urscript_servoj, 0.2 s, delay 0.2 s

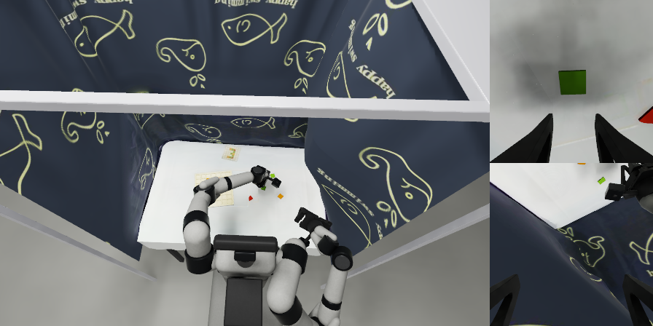R joints -161 162 -125 -141 -47 -69 -69, 195 -261 319, 75 -2 -66, 33 88 35, 89. L joints -53 3 -73 -69 -23 34 -69, 477 -69 42, 3 0 -100, -91 42 -2, 36. Camera -189 -9 1337, 53 2 -85, 3 -100 -1
servoj([-2.8164, 2.8340, -2.1896, -2.4623, -0.8287, -1.1989, -1.2097]) # right
rq_move(2) # right
servoj([-0.9258, 0.0467, -1.2729, -1.2031, -0.3983, 0.6017, -1.1961]) # left
rq_move(154) # left

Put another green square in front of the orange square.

servoj([-0.8975, -0.0158, -1.2585, -1.1483, -0.4049, 0.6524, -1.1891]) # left
rq_move(150) # left
